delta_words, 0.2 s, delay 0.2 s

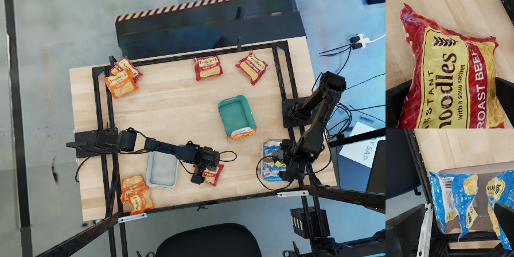R 375 1284 34, -21 94 -27, 14 30 94, 79. L 66 1422 11, 33 87 -36, -36 -24 -90, 79. Camera 1448, 0 99 15, 100 0 0

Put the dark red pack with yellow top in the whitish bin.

R right 0 open 1 L left 4 down 4 near 14 tipaway 2 tipright 1 close 8
